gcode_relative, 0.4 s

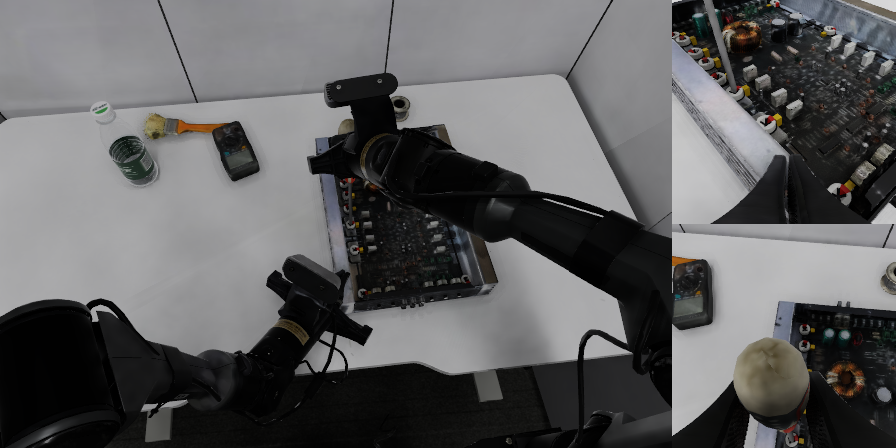R 404 -86 216, 70 19 -69, 21 -98 -6, 28. L 272 -61 62, 72 -53 -45, -60 -80 0, 0. Camera 16 -33 700, 48 -4 -87, -9 -100 0

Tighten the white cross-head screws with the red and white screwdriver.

T1 G91 G1 X-8.5 Y-0.5 Z3.5 A0.4 B-3.3 C-16.0 S0.0
T2 G91 G1 X-0.4 Y-0.2 Z0.1 A-0.2 B0.0 C0.0 S0.0
